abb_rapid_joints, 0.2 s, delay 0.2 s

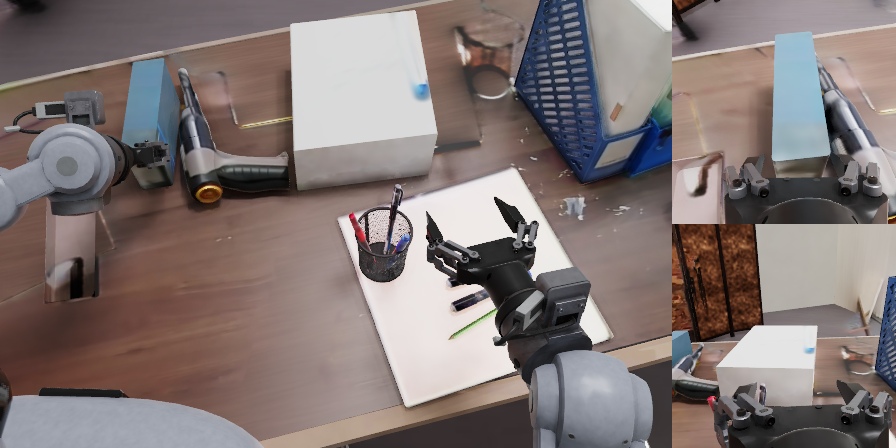R joints -99 61 71 135 41 -36 -27, 413 -325 220, 92 26 -30, 26 -96 -2, 90. L joints 0 -46 44 -103 -114 20 -73, 605 164 81, 65 7 -76, 10 -99 0, 75. Camera -2 -199 861, 52 4 -85, 3 -100 -3
T_ROB_R: MoveAbsJ [-98.5,61.4,70.5,134.5,40.7,-35.9,-26.5], vmax, fine, tool0;
T_ROB_R: g_MoveTo 89.8;
T_ROB_L: MoveAbsJ [0.3,-46.4,44.2,-103.2,-114.0,20.1,-72.9], vmax, fine, tool0;
T_ROB_L: g_MoveTo 74.5;

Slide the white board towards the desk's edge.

T_ROB_L: MoveAbsJ [4.4,-33.4,45.4,-121.4,-106.2,12.7,-73.6], vmax, fine, tool0;
T_ROB_L: g_MoveTo 75.0;
